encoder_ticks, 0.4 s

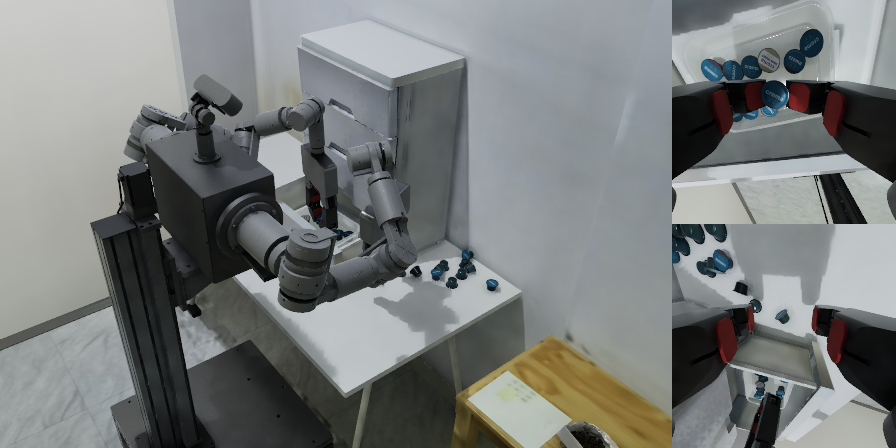R joints 165 -100 36 73 55 -108 -35, 486 -107 110, 17 15 -97, -96 -21 -20, 106. L joints -146 -96 147 -83 -43 115 -57, 471 199 85, 7 1 -100, -22 -98 -3, 3. Camera -550 -1267 1316, 49 67 -56, 81 -59 0
3928,909,2454,2883,2668,817,1647,106,382,960,3715,1100,1556,3360,1400,3

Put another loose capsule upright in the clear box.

3921,815,2397,2762,2612,860,1514,106,380,953,3717,1102,1557,3361,1396,0
